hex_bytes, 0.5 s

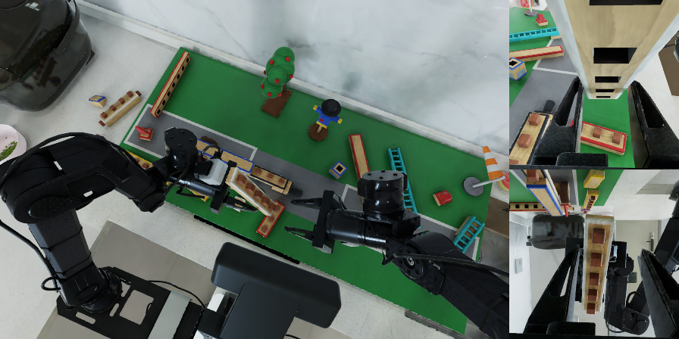R 80 547 65, -78 58 22, -29 -3 -96, 49. L 3 553 103, 94 8 -33, -32 -8 -94, 31. Camera 740, 0 96 29, 100 0 0

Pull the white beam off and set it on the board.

7997A387F8247368CA819800800800801804808FFF
